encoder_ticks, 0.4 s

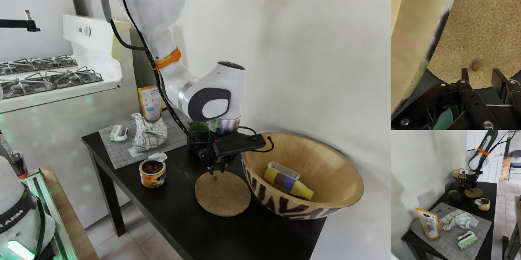R joints -30 22 11 -131 -8 153 -78, 507 -159 52, 0 0 -100, -91 41 0, 35. Camera 108 -441 503, 61 60 -53, 72 -69 4
1712,2299,2177,558,1962,3790,1156,35

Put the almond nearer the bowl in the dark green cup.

1711,2331,2175,564,1943,3815,1147,35
